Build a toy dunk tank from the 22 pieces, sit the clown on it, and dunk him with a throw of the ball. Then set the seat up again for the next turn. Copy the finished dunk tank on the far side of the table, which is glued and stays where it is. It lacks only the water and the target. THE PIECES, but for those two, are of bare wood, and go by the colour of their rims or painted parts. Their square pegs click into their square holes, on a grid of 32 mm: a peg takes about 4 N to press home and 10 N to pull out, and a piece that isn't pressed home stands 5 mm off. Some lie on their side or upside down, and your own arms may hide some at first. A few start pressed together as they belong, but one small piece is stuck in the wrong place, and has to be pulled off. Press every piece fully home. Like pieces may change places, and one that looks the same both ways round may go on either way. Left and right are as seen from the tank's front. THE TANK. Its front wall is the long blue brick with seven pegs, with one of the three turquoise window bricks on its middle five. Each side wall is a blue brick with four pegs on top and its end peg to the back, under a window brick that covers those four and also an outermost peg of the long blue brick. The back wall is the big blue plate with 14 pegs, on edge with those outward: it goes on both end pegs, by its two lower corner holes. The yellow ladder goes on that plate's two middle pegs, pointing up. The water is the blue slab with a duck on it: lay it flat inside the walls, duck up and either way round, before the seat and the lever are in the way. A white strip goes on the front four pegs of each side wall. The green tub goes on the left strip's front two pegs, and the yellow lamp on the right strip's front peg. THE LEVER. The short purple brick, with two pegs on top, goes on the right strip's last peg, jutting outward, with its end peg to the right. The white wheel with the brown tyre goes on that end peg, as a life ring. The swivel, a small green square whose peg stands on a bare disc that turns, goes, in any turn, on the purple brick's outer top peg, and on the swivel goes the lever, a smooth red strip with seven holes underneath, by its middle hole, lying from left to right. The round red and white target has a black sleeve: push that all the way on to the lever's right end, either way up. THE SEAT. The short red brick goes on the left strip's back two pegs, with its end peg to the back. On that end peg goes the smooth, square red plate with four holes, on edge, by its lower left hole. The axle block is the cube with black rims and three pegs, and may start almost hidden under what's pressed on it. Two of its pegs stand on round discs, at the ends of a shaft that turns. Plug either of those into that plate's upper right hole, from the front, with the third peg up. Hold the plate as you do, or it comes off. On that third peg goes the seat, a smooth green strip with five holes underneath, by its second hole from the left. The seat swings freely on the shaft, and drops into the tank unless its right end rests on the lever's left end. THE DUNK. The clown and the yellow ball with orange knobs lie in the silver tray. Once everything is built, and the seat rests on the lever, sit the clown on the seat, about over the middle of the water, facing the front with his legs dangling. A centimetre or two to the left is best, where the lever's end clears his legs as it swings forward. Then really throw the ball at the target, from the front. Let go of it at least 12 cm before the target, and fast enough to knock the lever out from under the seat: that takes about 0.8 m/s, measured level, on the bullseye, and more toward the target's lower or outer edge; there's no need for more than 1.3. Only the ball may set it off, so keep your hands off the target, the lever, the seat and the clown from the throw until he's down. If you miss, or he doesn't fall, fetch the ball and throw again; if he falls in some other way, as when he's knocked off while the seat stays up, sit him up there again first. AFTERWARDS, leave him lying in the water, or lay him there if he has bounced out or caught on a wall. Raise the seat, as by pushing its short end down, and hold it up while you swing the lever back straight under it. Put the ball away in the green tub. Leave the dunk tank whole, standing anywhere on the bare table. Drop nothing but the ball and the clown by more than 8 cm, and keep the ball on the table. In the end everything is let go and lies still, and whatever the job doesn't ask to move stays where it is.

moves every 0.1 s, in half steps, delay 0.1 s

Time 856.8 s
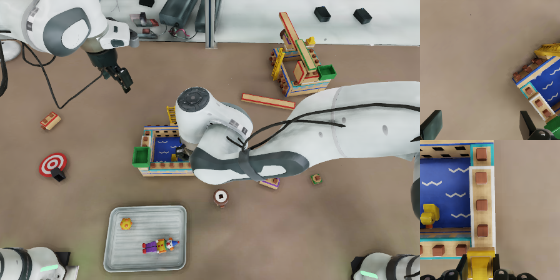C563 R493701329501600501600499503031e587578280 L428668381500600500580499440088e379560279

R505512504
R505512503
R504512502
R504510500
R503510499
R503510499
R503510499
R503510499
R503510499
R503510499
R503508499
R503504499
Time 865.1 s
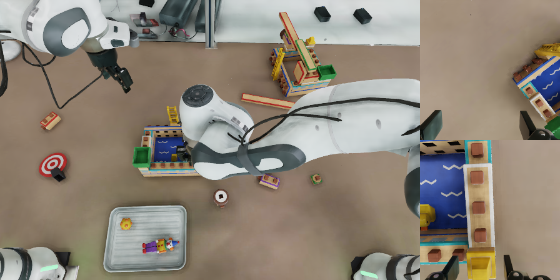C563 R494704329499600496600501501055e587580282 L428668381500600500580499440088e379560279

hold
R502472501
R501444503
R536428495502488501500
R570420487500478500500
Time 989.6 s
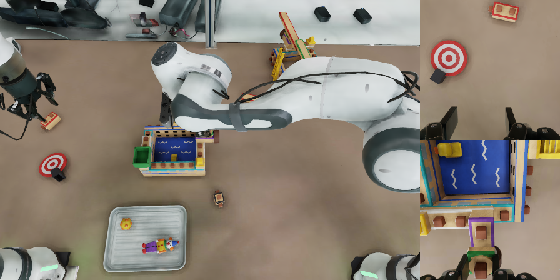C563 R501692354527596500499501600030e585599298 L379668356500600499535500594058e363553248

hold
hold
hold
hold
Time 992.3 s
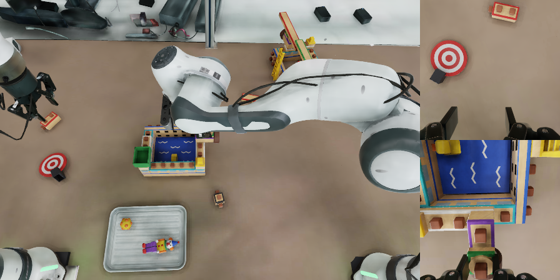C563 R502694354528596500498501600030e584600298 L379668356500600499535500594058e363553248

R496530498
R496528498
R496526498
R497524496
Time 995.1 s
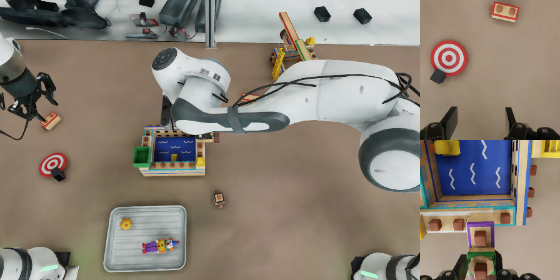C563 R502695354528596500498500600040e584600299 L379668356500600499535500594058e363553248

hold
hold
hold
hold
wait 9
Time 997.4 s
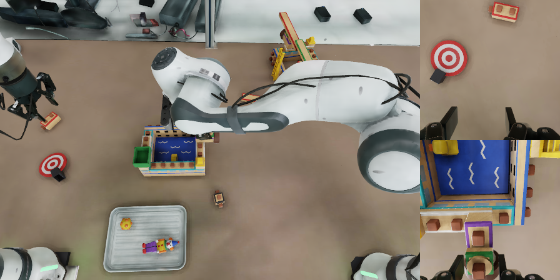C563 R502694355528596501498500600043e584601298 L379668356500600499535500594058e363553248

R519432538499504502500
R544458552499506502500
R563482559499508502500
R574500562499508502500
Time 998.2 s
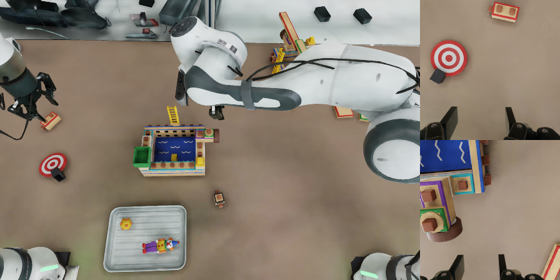C563 R514688370528596498504501600043e589600302 L379668356500600499535500594058e363553248

R557510539501506503500
R561510540501506503514
R563510544503508504514
R570512549504508502513
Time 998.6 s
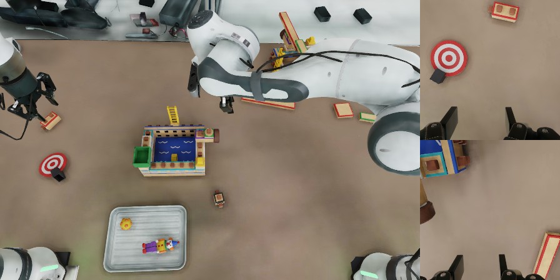C563 R522690378527596497507501600051e593601305 L379668356500600499535500594058e363553248

R559508539501508503500
R561508540501508503500
R561510545501508503500
R566514552501508503500
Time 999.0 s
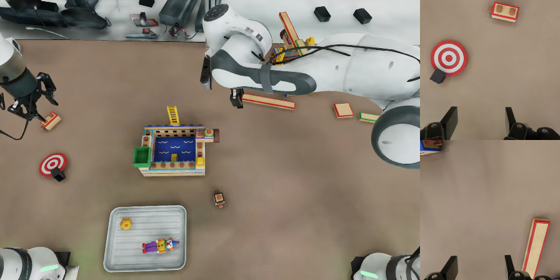C563 R532692386528596496512501599057e597601307 L379668356500600499535500594058e363553248

R553514543501508503500
R551516547502508505500
R551518551502508505500
R556522558502508505500
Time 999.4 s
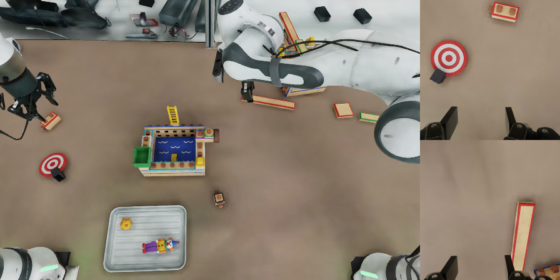C563 R542693393528596496515500599057e600601310 L379668356500600499535500594058e363553248

R545520550500508504500
R546522553499508506500
R541522553499506506500
R542520551500506504500
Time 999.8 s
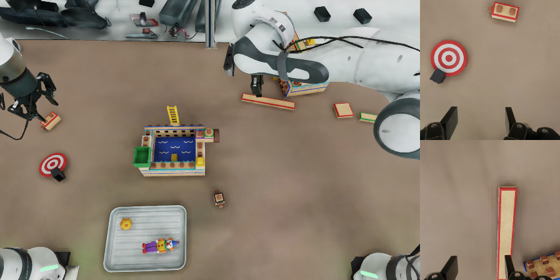C563 R550695400528596495518500598057e602603312 L379668356500600499535500594058e363553248

R531516542500504504500
R522522528500504504500
R515526519
R512528512
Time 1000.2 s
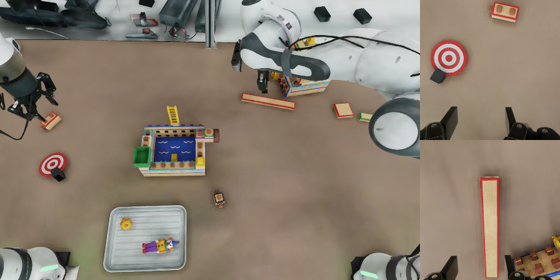C563 R557698407527596494520500598057e604607314 L379668356500600499535500594058e363553248

R509526513
R506524514
R506522512
R504522511
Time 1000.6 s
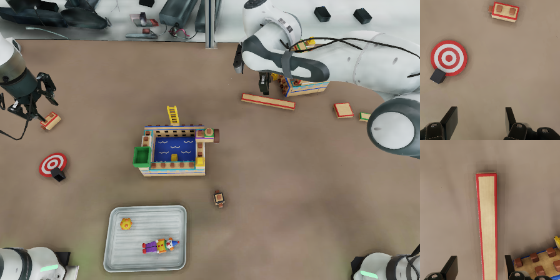C563 R559702407527596493521501598057e604609315 L379668356500600499535500594058e363553248

R503522508
R504522506
R502516505
R502512505
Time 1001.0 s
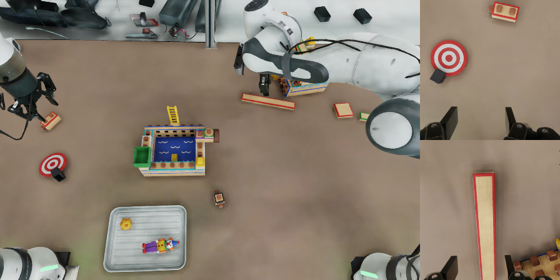C563 R559704408527596493521501598057e605610315 L379668356500600499535500594058e363553248

R500508504
R500506504
R500506504
R500506504
R500506504
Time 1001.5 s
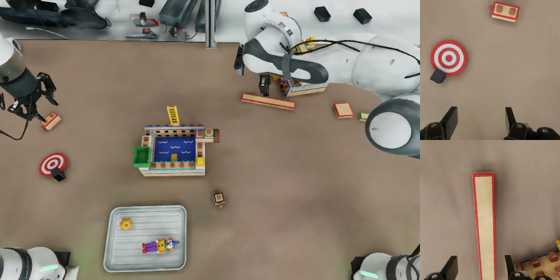C563 R559705408527596494521501598057e605610315 L379668356500600499535500594058e363553248

R502504501
R503504499
hold
R502498496
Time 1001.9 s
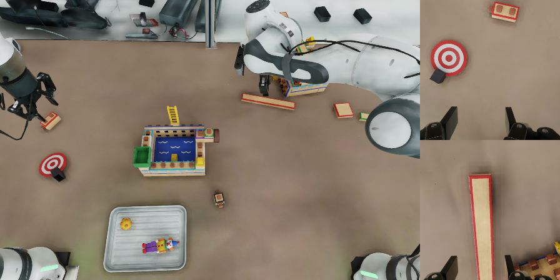C563 R559706409526596494521500598057e605610316 L379668356500600499535500594058e363553248

R500496496
R500496496
R509524495
R513546495
R515548496
R516552494
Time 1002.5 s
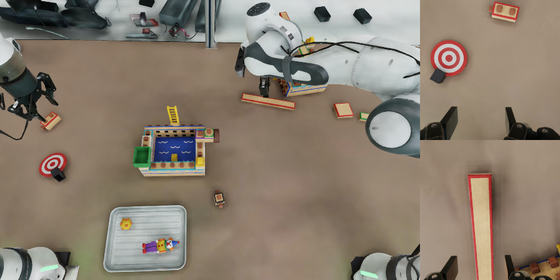C563 R560709409525597494521500598057e605611316 L379668356500600499535500594058e363553248

R513546495
R511542496
R510536498
R507528499
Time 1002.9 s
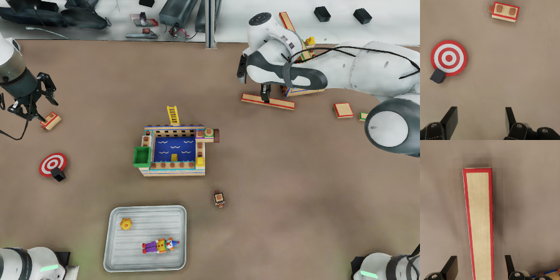C563 R562716408525597494520501598057e606612317 L379668356500600499535500594058e363553248

R505522498
R504518500
R504518500
R504518500
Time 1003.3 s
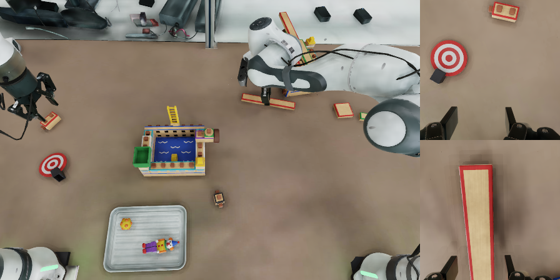C563 R563720408525597494520501598057e607613317 L379668356500600499535500594058e363553248

R504520500
R504514500
R502510501
R502504501
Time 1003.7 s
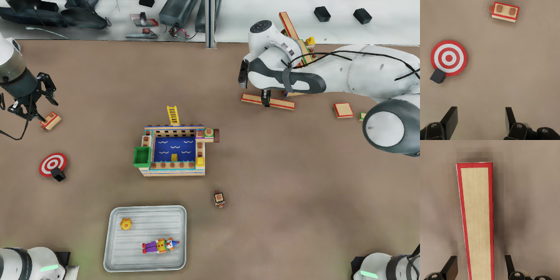C563 R564722408525597494520501598057e607614317 L379668356500600499535500594058e363553248

hold
hold
hold
R502500501501502498460
R502500501501502498460
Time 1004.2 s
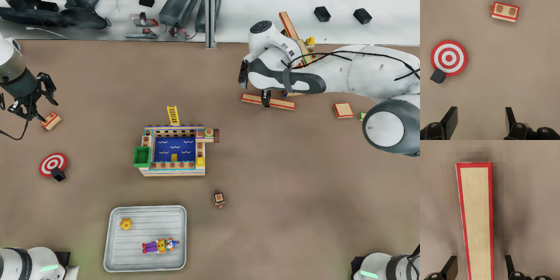C563 R564723408525597494520501598056e607614317 L379668356500600499535500594058e363553248

R502500501501502498460
R502500501501502498461
R502502501501502498468
R502502501501502498469
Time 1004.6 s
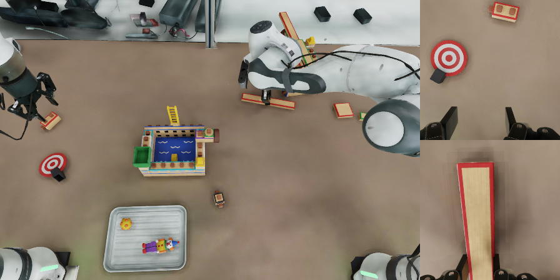C563 R564723408525597494520501598031e607614317 L379668356500600499535500594058e363553248

R502502501501502498469
hold
hold
hold
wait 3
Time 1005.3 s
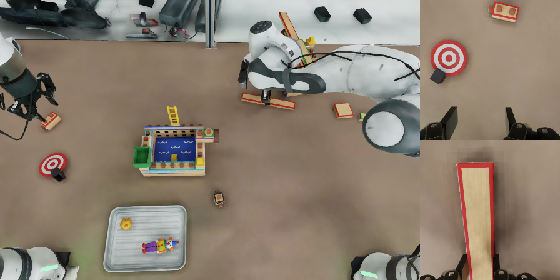C563 R564723408525597494521501598031e607614317 L379668356500600499535500594058e363553248

R500474500
R500446500
R470416483501496498490
R440388464500492496490
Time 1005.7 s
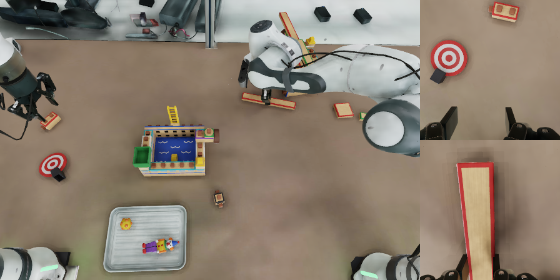C563 R564721408525597494522501598031e606613317 L379668356500600499535500594058e363553248

R402382437500488496490
R378388417499484493490
R367400403501484494490
R370410397500484496490
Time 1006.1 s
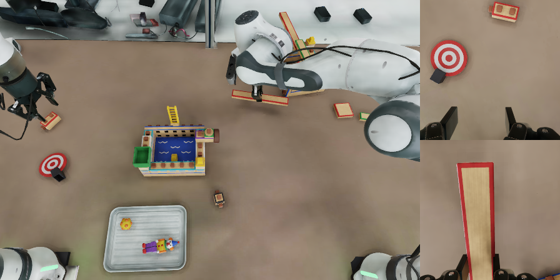C563 R549708400527596495517500599031e601608313 L379668356500600499535500594058e363553248

R378412394499484497490
R387412394496484498490
R393408391497486501490
R395406387496486503490
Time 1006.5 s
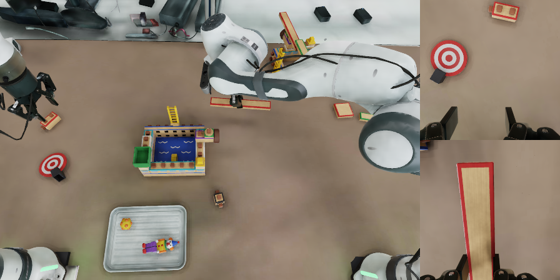C563 R529697385529596499509499600031e592603306 L379668356500600499535500594058e363553248

R395406381496488505490
R398406375496486505490
R407412375496486505490
R414420379496486505490
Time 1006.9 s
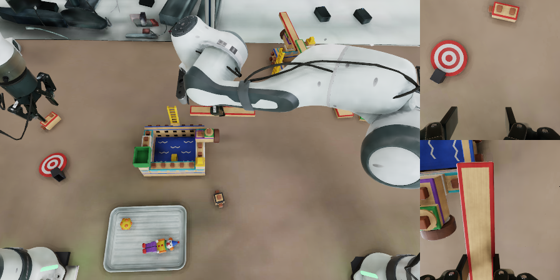C563 R511686369528596501502499600031e587599299 L379668356500600499535500594058e363553248

R442466408494492504490
R469512436494496504490
R491536463493498501490
R501546480494498504490
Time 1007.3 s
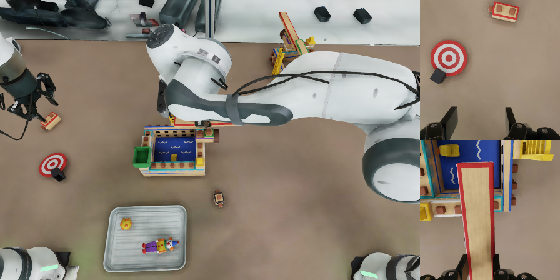C563 R501682357527596502497499600031e583596294 L379668356500600499535500594058e363553248

R499530488496500505490
R498514490496500505490
R498498490496500505490
R495490491496500505490
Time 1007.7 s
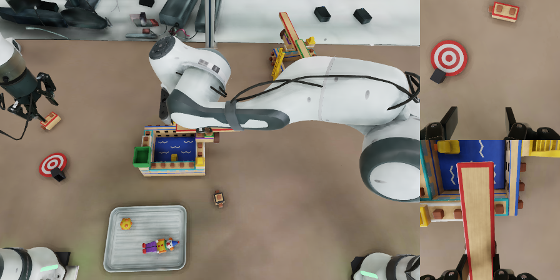C563 R502687356528596501497499600031e583597295 L379668356500600499535500594058e363553248

R495490491496500505490
R495490491496500505490
R495490491496500505490
R495490491496500505490
R496490494497500505490
R497490496
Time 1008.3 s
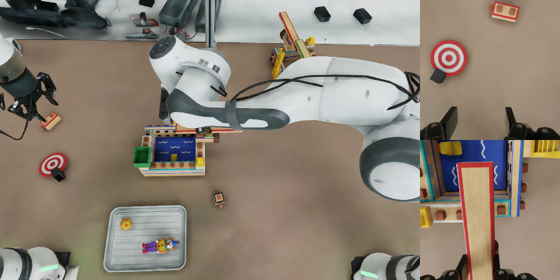C563 R502688355528596500498500600031e583597295 L379668356500600499535500594058e363553248

R501490498
R504492497
R504492495
R504492495
R506494496
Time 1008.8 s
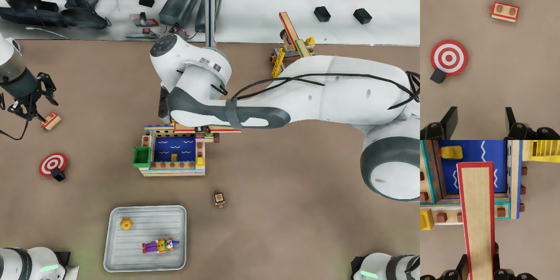C563 R501687355526597500498501600031e583597295 L379668356500600499535500594058e363553248

R506494496
R506496496
R506496496
R506496496
R506496496
R506496496
R505498498
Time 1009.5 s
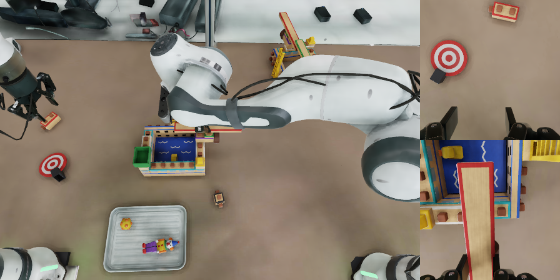C563 R501687355526597500498501600031e583596295 L379668356500600499535500594058e363553248

hold
hold
hold
hold
